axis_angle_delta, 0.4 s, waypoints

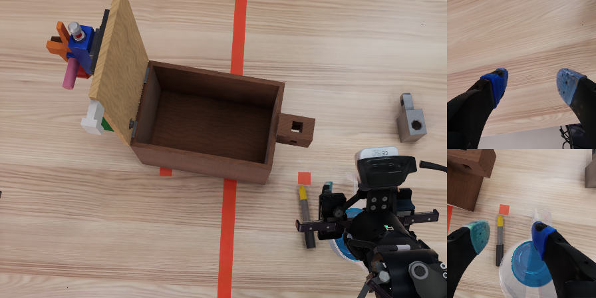R 258 -153 128, 61 13 -78, 14 -99 -6, 42. L 262 322 203, 49 -1 -87, -25 -96 -13, 48. Camera 128 1 819, 24 1 -97, 6 -100 0

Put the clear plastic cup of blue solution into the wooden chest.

right position: -0.3 -2.7 -1.3; rotation: -0.43 0.36 -0.83 5.9; gripper: 4.2
left position: 0.0 0.0 0.0; rotation: 0.33 -0.88 -0.35 0.1; gripper: 4.9
